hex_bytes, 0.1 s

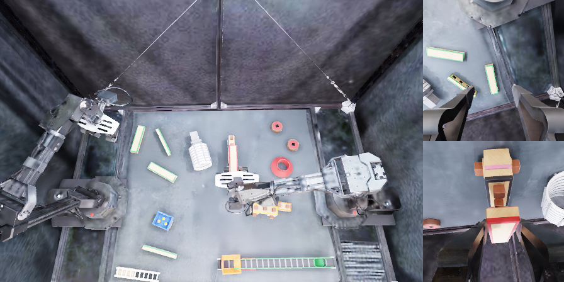R 68 965 300, -5 80 60, -100 -5 -1, 31. L -382 820 373, -1 100 0, -94 -1 34, 55. Camera 1056, -2 92 40, 100 2 0

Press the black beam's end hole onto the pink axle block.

8137F88188007FB7F9FFF8008008008008008000E5
